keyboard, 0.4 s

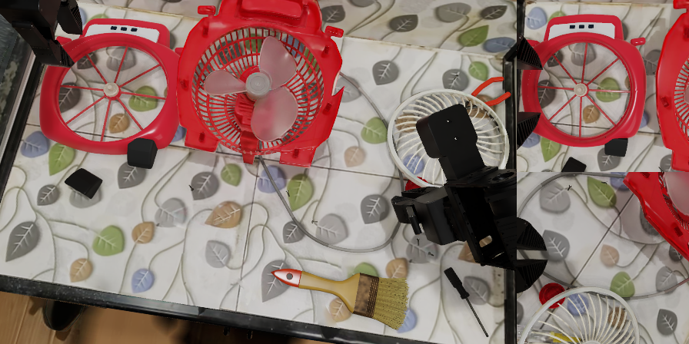R 211 692 179, -20 93 31, 90 5 44, 9. L -273 620 394, 0 100 -1, -12 -1 -99, 46. Camera 776, 0 95 31, 100 0 0

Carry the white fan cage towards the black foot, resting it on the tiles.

R> d52 f6 w23 k3 e4 l3 x1
